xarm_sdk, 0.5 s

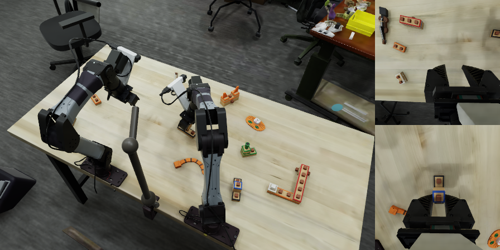R 345 34 57, 5 28 -96, 98 -19 0, 31. L 247 270 197, 41 8 -91, -5 -99 -11, 51. Camera -382 -345 1064, 56 29 -78, 47 -88 0
right.set_servo_cartesian([345.2, 33.9, 56.6, -179.8, -16.2, 79.2])
right.set_gripper_position(282)
left.set_servo_cartesian([246.8, 269.8, 197.3, -173.4, -23.5, -5.8])
left.set_gripper_position(464)

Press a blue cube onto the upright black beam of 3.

right.set_servo_cartesian([345.3, 32.1, 51.8, -179.5, -16.1, 78.9])
right.set_gripper_position(0)
left.set_servo_cartesian([246.7, 269.9, 197.3, -173.4, -23.5, -5.8])
left.set_gripper_position(460)
